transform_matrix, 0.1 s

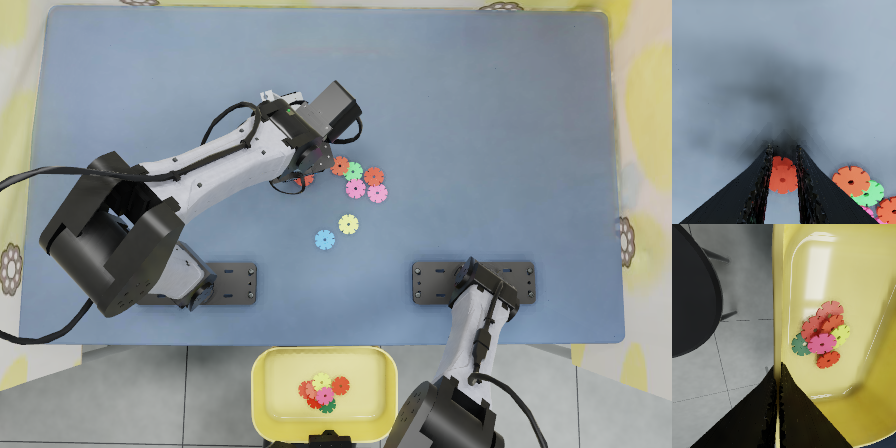R -258 10 -49, 31 6 -95, 95 1 31, 3. L 207 58 14, 16 6 -99, 28 -96 -1, 23. Camera -3 -13 847, 12 1 -99, 0 -100 -1
right matrix: -0.024 0.950 0.311 -0.258 0.998 0.006 0.057 0.010 0.052 0.312 -0.949 -0.049; gripper: 0.003
left matrix: 0.946 0.280 0.162 0.207 0.274 -0.960 0.058 0.058 0.172 -0.011 -0.985 0.014; gripper: 0.023

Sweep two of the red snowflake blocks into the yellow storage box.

right matrix: -0.023 0.950 0.312 -0.258 0.998 0.006 0.056 0.010 0.051 0.313 -0.948 -0.049; gripper: 0.000
left matrix: 0.946 0.275 0.170 0.195 0.265 -0.961 0.076 0.060 0.185 -0.027 -0.982 0.012; gripper: 0.022
